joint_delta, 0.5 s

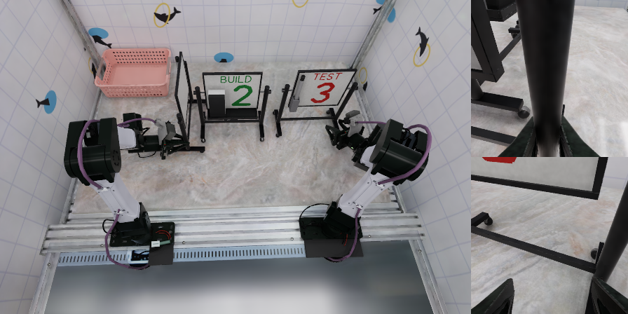R joints -31 101 27 46 -55 -23, 364 -376 78, 87 41 -28, 42 -91 -2, 59. L joints 5 102 41 -6 74 66, 307 176 81, 21 -94 -27, -98 -22 1, 16. Camera -200 29 881, 48 -3 -88, -4 -100 2

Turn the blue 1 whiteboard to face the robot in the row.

R500500500500500500499 L540413361713470327484
